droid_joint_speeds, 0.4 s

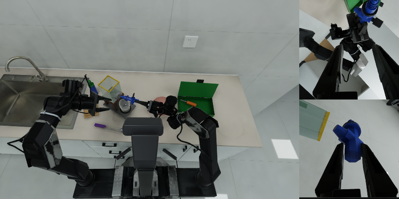R joints 39 114 -51 -74 37 -122, 331 46 266, 24 96 12, -48 1 88, 20. L joints -6 81 -84 50 -47 -78, 279 184 328, 30 -77 -57, 72 -21 66, 40. Camera -95 -14 981, 52 -1 -85, 0 -100 1

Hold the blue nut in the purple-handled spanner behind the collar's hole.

[0.05, 0.18, 0.02, -0.15, -0.25, -0.32, 1.00, 0.15, 0.10, 0.22, 0.03, 0.16, 0.14, 0.63]
